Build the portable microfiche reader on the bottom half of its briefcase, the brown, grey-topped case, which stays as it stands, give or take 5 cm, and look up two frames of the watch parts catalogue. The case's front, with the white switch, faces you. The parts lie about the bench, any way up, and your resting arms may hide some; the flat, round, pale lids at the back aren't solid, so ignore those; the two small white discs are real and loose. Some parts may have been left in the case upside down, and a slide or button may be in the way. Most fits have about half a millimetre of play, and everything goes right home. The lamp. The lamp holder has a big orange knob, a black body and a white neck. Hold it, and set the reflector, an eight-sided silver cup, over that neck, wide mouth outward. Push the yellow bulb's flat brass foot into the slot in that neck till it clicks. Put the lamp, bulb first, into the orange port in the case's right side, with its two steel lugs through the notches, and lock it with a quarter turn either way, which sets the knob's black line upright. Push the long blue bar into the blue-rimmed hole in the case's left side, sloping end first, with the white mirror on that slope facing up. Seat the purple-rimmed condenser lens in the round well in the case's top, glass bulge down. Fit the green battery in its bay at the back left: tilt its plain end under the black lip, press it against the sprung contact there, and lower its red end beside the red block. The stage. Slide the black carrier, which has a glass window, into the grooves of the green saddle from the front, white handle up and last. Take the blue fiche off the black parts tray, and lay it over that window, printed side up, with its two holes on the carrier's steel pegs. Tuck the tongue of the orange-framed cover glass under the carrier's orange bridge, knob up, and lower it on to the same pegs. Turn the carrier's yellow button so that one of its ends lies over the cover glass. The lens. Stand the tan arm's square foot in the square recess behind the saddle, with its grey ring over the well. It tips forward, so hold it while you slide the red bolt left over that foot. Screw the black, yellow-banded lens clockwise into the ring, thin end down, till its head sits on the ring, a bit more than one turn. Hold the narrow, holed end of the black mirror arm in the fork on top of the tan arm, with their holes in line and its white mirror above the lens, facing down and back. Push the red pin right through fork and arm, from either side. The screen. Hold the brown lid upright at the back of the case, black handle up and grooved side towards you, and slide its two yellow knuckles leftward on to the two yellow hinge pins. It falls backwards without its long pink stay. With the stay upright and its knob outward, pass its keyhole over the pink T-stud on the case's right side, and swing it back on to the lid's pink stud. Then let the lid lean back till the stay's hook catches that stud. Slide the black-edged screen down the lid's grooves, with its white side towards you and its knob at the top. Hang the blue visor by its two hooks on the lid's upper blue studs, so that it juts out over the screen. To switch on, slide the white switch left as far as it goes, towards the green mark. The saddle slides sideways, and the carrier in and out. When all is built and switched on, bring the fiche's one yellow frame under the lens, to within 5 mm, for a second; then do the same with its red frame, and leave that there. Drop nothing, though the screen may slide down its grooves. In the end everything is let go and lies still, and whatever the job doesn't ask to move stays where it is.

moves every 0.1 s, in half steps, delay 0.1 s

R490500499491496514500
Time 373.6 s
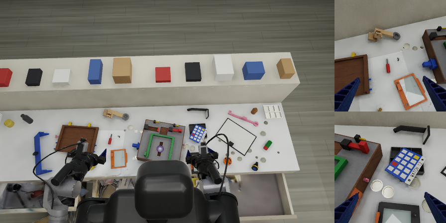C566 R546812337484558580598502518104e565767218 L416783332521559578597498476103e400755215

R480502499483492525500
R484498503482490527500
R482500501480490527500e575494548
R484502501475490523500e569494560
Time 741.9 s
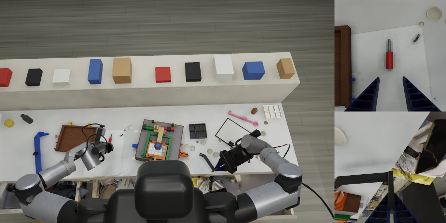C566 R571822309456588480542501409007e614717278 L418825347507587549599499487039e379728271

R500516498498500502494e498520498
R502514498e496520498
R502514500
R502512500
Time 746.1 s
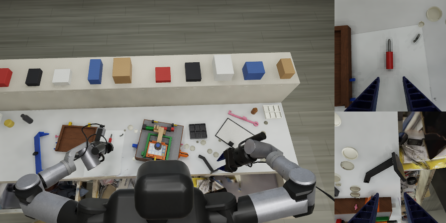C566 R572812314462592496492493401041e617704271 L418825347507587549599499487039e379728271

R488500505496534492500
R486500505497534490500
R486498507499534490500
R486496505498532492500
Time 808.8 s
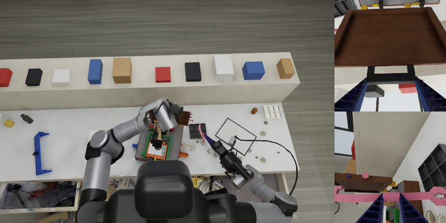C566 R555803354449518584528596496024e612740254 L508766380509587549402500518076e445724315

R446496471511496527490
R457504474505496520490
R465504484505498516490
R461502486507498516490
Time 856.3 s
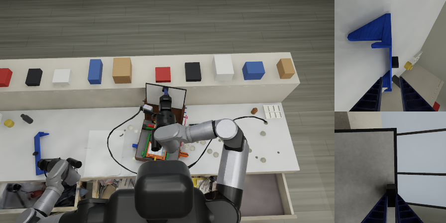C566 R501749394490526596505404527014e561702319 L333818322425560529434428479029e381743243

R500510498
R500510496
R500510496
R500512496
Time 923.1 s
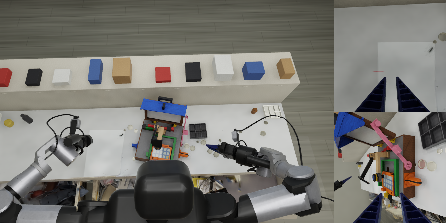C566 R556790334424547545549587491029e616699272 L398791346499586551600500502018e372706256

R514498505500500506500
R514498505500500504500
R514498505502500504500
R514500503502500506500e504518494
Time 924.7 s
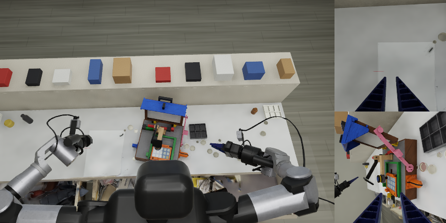C566 R561789336422542546543590492029e617703272 L398791346499586551600500502018e372706256

hold
hold
hold
hold
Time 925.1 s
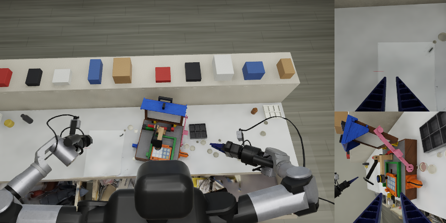C566 R561789336422542546543590492029e617703272 L398791346499586551600500502018e372706256

done
